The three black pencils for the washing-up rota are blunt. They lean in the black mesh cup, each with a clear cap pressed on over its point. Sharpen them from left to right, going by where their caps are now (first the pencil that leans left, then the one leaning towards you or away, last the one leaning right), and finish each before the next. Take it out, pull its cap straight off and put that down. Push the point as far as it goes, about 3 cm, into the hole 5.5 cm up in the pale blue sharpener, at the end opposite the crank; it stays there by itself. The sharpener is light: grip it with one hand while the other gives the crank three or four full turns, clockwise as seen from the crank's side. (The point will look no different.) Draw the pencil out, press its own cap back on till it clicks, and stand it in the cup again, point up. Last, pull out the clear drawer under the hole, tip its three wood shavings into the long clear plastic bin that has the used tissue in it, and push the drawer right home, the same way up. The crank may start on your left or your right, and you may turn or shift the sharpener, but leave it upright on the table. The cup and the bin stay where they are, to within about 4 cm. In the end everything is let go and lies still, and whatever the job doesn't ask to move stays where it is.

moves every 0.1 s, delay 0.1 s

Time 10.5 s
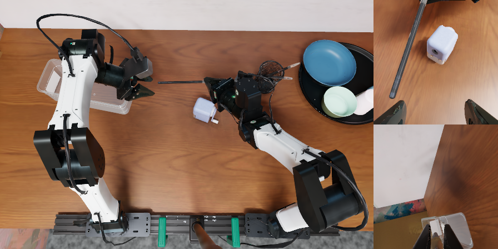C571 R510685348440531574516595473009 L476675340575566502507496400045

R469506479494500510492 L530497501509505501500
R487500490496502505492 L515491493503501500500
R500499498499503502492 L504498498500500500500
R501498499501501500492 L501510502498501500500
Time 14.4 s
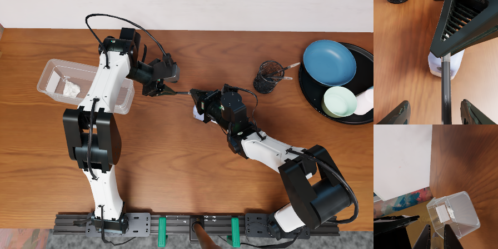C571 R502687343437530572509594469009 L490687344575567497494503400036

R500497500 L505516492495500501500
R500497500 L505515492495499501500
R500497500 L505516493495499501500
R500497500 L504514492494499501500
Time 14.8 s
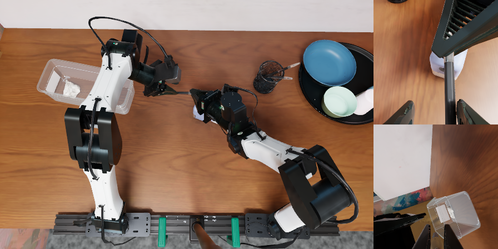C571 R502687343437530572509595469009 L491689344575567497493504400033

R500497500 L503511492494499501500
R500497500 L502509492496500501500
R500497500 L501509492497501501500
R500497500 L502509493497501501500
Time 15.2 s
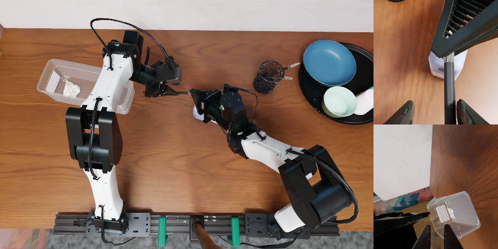C571 R502687343437530572509595469009 L491690344575567497494503400033

R500497500 L502508493497501501500
R500497500 L502508493497501501500
R500498500 L502508493497501501500
L501508493497501501500
L501509493497501501500
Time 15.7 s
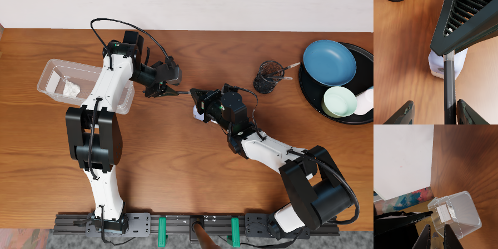C571 R502686343437529572509595469009 L492690344575567497493503400033

L501508494497500501500
L501507494497500501500
L501507495
L501506495
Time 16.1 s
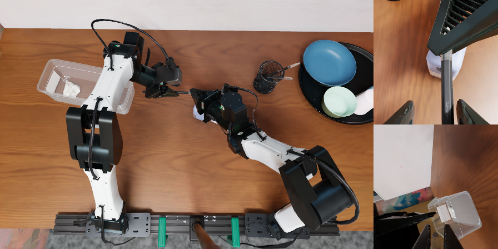C571 R502686343437529572509595469009 L492691343575567496493502400033

L501506495
L501506495
L501506495
L500506495
L500505495
L500505496
L500505496
L500505496
L500505496
L500505496
L500505496
L501503497
L501502498
L500501499
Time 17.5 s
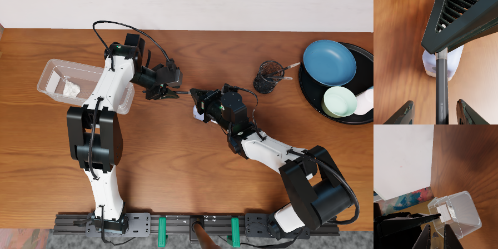C571 R502686343437529572509595469009 L492692342574567495493500400033

hold
L500496503502500501500
L501492506503500500500
L501492506503500500467
L501492506503500500467
L501493506503500500490
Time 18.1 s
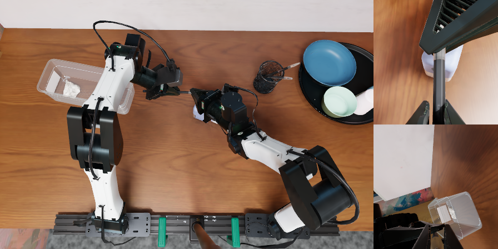C571 R503686343438529573509595469009 L492692342574567494492500400007

L500493507503499501494
L499494506503499501494
L499494506503499500494
L499494506
L499494506
L499493507503499500494
L500491508503499500494
L499494506
L499497504501499500494
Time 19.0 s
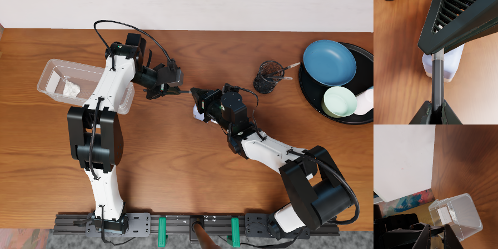C571 R503686343438529573509595470009 L492691342574567495492501400007

R499501499 L498499501500499501494
L498502499499499501494
R499501499 L498502499
R499501499 L498502499
R499501499 L498502499
R499501499 L498502499
L498502499
L498502499
L498502499
L498501500
hold
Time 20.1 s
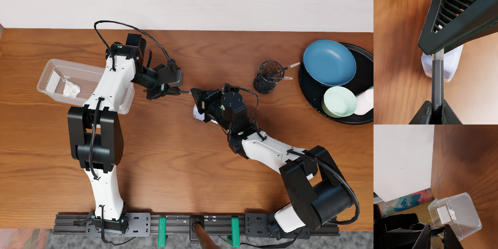C571 R503686343438530573509595469009 L492692342574567494492500400007

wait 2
R512491499502500501492 L494497503501499500494
R525483498503499502492 L489493506502498500494
R533483496503499501492 L487493506
R533484495503499501492 L486494506
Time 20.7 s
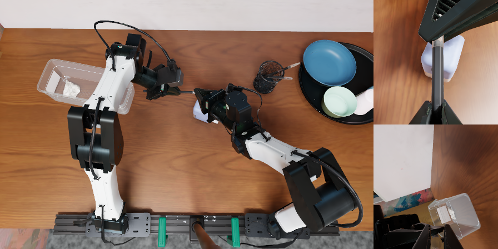C571 R509686343438530572508594468009 L492692342575566494493499400007

R527487492507496497492 L485494506
R524493490509494492492 L487494505
R515505486512491484492 L492492505503501500494
R502509482516487478492 L494491505503501499494
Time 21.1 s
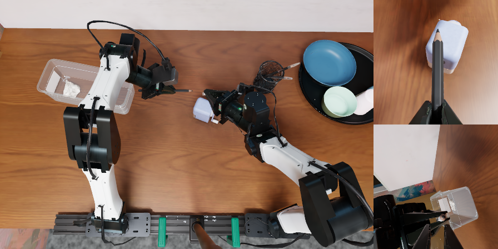C571 R514682338431527567514596476009 L488692343574568497495500400007

R495509481519485474492 L500497501502502499494
R495508482522485473492 L503504496500503499494
R493507482524484472492 L503504495499503499494
R494508482524484472492 L503503495499503499494
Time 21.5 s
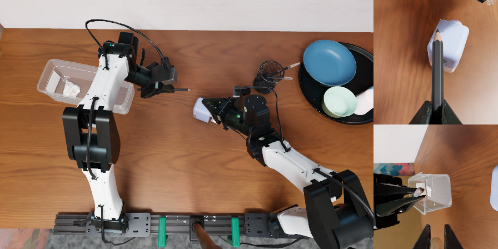C571 R510685331425533557539592497009 L488691344574568497495501400007

R494503488526485472492 L501503496
R493496493528486472492 L501503496
R493496494528486472492 L501503496
R493493495529486472492 L501503496
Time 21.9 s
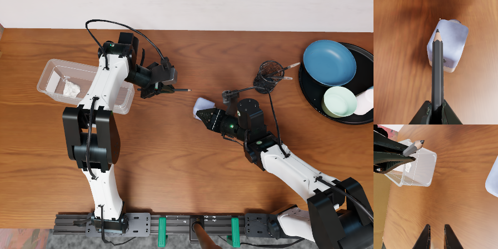C571 R506688322423543547558578525009 L488691344574568497495501400007

R493492497530486473492 L501503496
R493492498530486473492 L502503497
R495504493528486472492 L502502497
R496515489527486471492 L501500498
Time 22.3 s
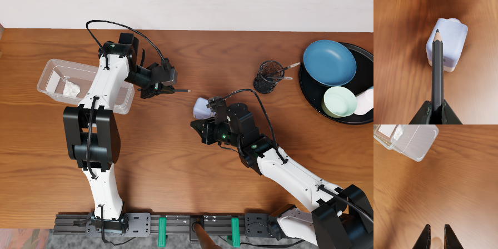C571 R501690314425553540565554553009 L488692344573568496493502400007

R494532485525486470492 L502500498
R493549482523487469492 L502500498
R494560478521489469492 L502500498
R496564478519491470492 L502500498
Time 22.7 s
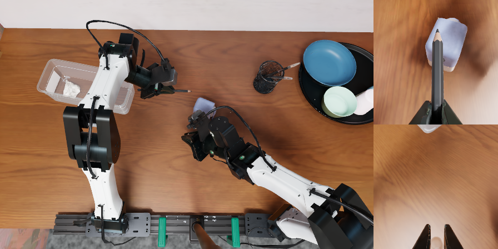C571 R493701303429561534558524578009 L488692343573568496493502400007

R502555488517496476492 L502500498
R507548497514500482492 L501500498
R512540506510504487492 L501500498
R514535508506506490492 L502500498
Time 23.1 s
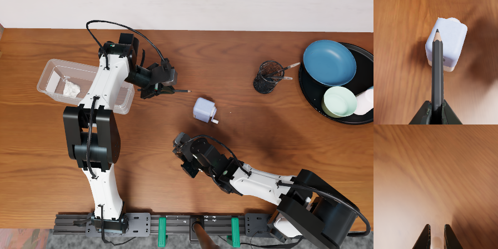C571 R490715297435567535552505585009 L488692343573568496493502400007

R514531509504506492492 L502500498
R513529508503506493492 L502500498
R513523507503506493492 L502499499
R512516507503506494492 L502499499
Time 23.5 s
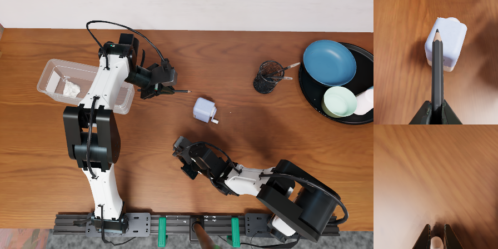C571 R490721298435567537552503585009 L488692343573568496493501400007

R514514506502506493492 L502499499
R514514505502506493492 L501499499
R514514505502506493492 L501499499
R514514505502506493492 L502499499
R514514505501506493492 L502499499
R514514505501506493492 L502499499
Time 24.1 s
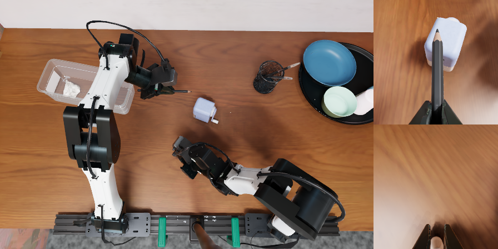C571 R490721298435566538552503585009 L488692343573568496493501400007

R514514505501506493492
R514514505501506493492 L502499499
R514514505501506493492
R514514505501506493492
R514514505501506493492
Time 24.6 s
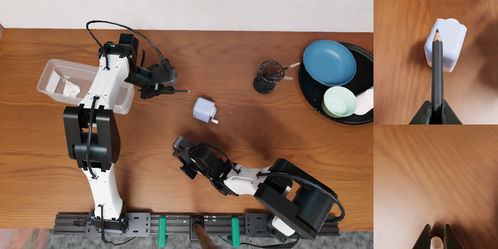C571 R490721298435566538552502585009 L488692343574567496493501400007

R514513505501506494492
R502495506502506497492
R490478507503507500492
R490477508503506501526
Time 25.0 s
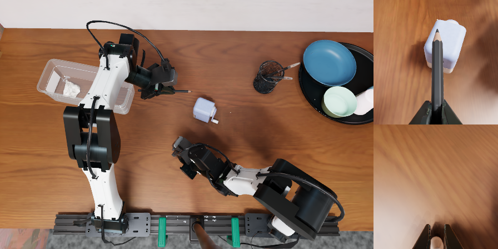C571 R490721297438568539553500585009 L488692343574567495493501400007

R491479510503506503526
R492479514504506504518
R491478514505505505500
R490477514505504505500
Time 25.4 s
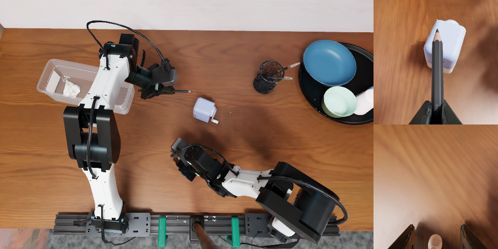C571 R490721297440570539554500584034 L488692343574567495493501400007

R491478513505504505500
R491478514505504505500
R491478513505504505500
R503471504504504504500
R516464495503504503500
R528454504504501504507
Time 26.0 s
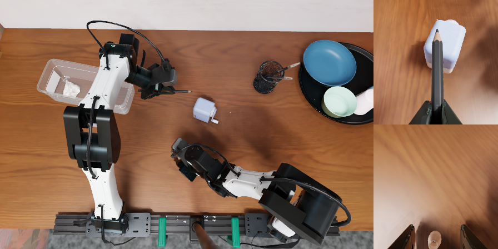C571 R492717295440571539554500584034 L488692343574567495493501400007

R537454516505499505507
R540451539508495507514
R539449550510491508511
R537461552508486506517
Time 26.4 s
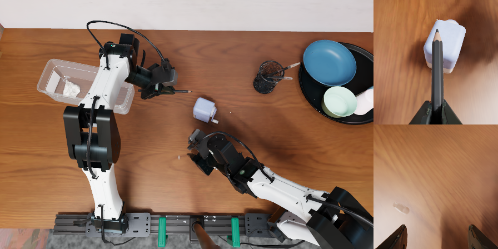C571 R508707304440569541557501582051 L488692343574567495493501400007

R532467553508482507513
R528473554509481507517
R527480552509480508512
R525480554511480508517
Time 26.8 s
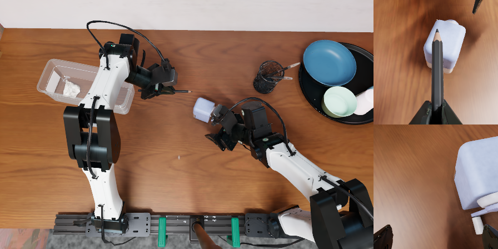C571 R521703321432566533547504588074 L488692343574567495493501400007

R525480556512481509512
R515479541513485507506
R506479525512490506500
R498486507508494503500
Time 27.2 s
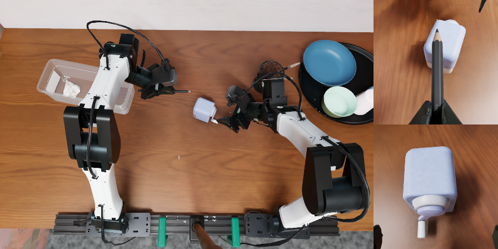C571 R528701333424559527535502594085 L488692343574567495493501400007

R497497500504497500500
R499499501503499499500
R501499502
R501498502
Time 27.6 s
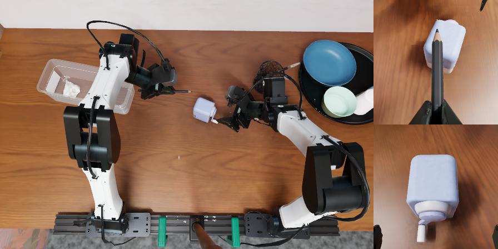C571 R527701333423558527533500595085 L488692343574567495493501400007

R501498502
R501499502
R501498502
R501498502
R501498502
R501498502
R501498502
R501498502
R501498502
R501498502
R501499501
hold
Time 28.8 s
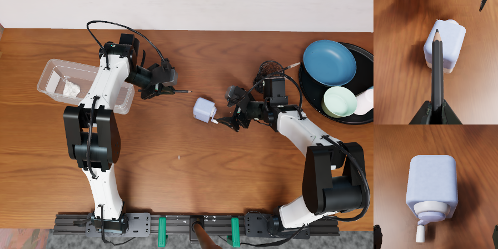C571 R527701333423558527533499595085 L488692343574567495493501400007

hold
R501498501
R501498501
R501498501
R500498501
R500498501
R500498501
R500498501
R500498501
R500498501
R487503503500501502500
R473509505500502504500
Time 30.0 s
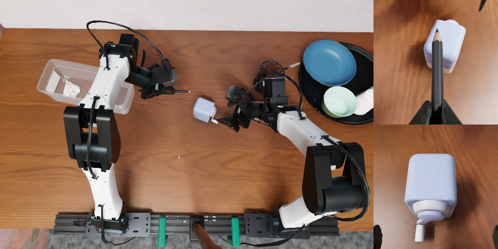C571 R527700334423557529532495594085 L488692343574567495493501400007

R476512500496502504500
R479518503493503503500
R482516511495504502500
R485512511496503501500
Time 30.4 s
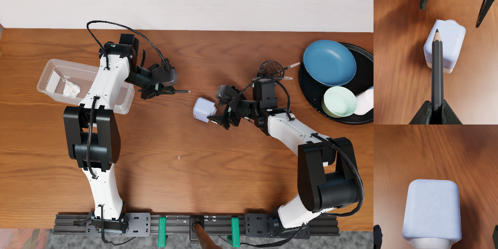C571 R518702336421553531532493595085 L488692343574567495493501400007

R485513510495503501500
R486510513497503501500
R485510514498502501500
R490506512
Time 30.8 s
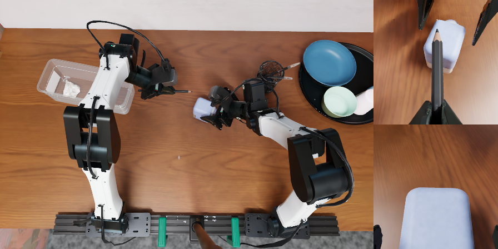C571 R513707337421554529532496595085 L488692343574567495493501400007

R494500512
R496495512
R497497510
R498502505
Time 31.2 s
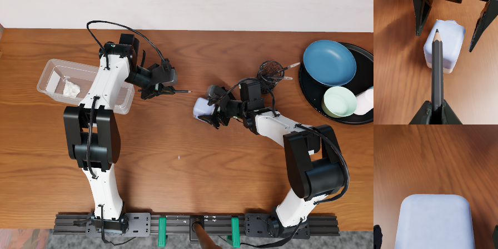C571 R512707338421554530533496594085 L488692343574567495493501400007

R499505502498501500500
R500508499497501499500
R501511497496500499500
R501512496496500499500
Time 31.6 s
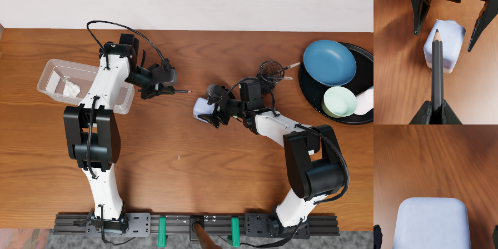C571 R512706339421553530533495594085 L488692343574567495493501400007

R501512496496500499500
R501512496496500499500
R501512496496500499500
R501512496496500499500
R501512496496500499500
R501512496496500499500
R501509496497500499500
R500505497
R500502499
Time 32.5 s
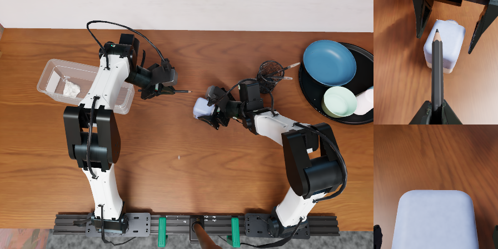C571 R512709338421555529533498594086 L488692343574567495493501400007

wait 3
R500502500
R500502500499500500460
R500501501499500500460
R500500501500500500460
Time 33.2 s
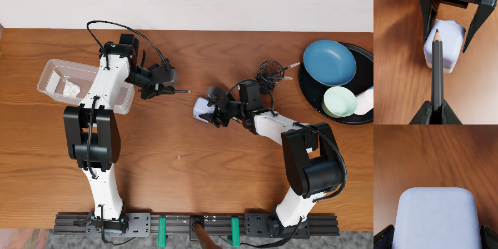C571 R512709338421555529533498594057 L488692343574567495493501400007

R500499501500500500460
R500500501500500500460
R500499501500500500460
hold
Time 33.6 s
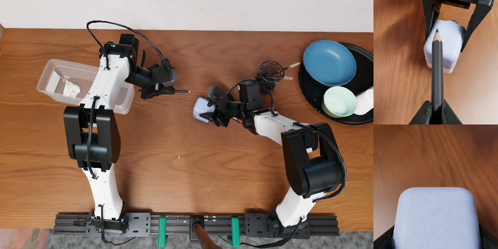C571 R512709338421555529533498594057 L488692343574567495493501400007

hold
R497476502503498501490 L488498488502498501494
R494452502506496503490 L476497477505496501494
R489452489507487503490 L470497469506495502494
R483456480510479505490 L465493471510495502494
R477467472511472506490 L466498470509496503494
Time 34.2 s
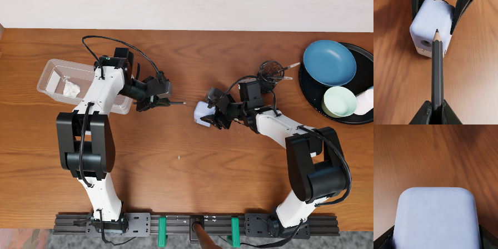C571 R512707331421559518526505596057 L481696331574567496497497400007

R475478467509468507490 L468506469507497503494
R479488472509473507490 L475512473507497503494
R484497479509478508490 L481515478508498503494
R489504491508486507490 L496520486504499503494
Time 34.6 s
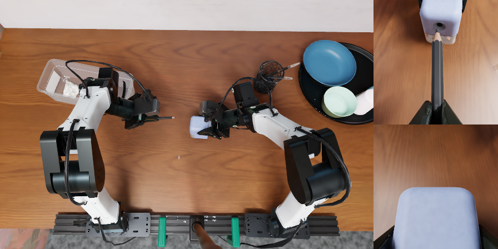C571 R508708319419558497500504600057 L474702320573569500501498400007

R492507497506492506490 L506525493500500502494
R494503500505495506490 L512524499
R496501498501497504490 L515523499
R499502498500499501490 L509515499
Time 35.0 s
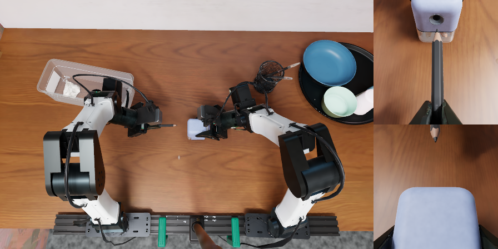C571 R506709319416555495493498600057 L477711319572569500500500400007

R500504499 L503506500498497501494
R500504499 L499501502501498501494
R500503499 L499500502503500501494
R500504499 L499499503503501501494
